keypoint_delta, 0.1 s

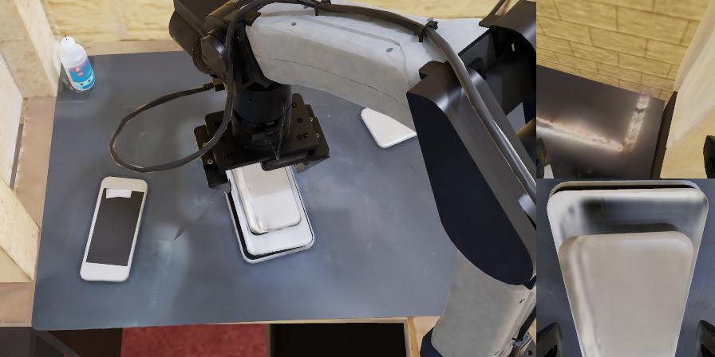R 18 672 311, 3 100 -7, 96 -1 28, 81. L -350 408 161, -29 56 78, 93 -2 36, 98. Camera 721, 4 91 41, 100 -4 0

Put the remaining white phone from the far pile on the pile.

R501484500489498505498502508 L500500500504500502496500498
